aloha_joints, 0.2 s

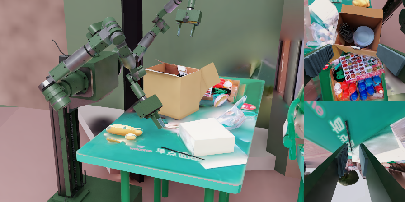R joints 39 106 -31 -105 85 68 -46, 420 -103 112, 64 -14 -75, 24 97 3, 21. L joints -66 35 28 -70 -146 121 67, 364 520 465, -6 -43 -90, -99 16 -1, 86. Camera 947 -1676 847, -32 88 -34, 94 34 0
[-1.153, 0.610, 0.486, -1.224, -2.543, 2.117, 1.168, 0.99, 0.681, 1.858, -0.539, -1.836, 1.478, 1.180, -0.795, 0.25]

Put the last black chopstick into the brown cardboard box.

[-1.153, 0.610, 0.486, -1.224, -2.543, 2.117, 1.168, 1.00, 0.620, 1.879, -0.586, -1.873, 1.382, 1.195, -0.733, 0.25]
